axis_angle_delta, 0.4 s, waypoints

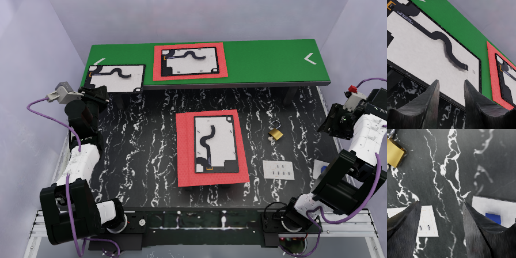R 286 -445 159, 57 7 -82, -25 -93 -25, 40. L 405 358 263, 99 16 -2, 13 -73 68, 22. Camera -176 12 952, 51 2 -86, 0 -100 -3

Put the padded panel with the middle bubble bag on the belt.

right position: 9.0 13.0 3.0; rotation: 0.56 -0.74 0.38 38.7; gripper: 4.0
left position: 0.0 0.0 -0.1; rotation: 0.44 0.69 0.58 0.6; gripper: 2.2
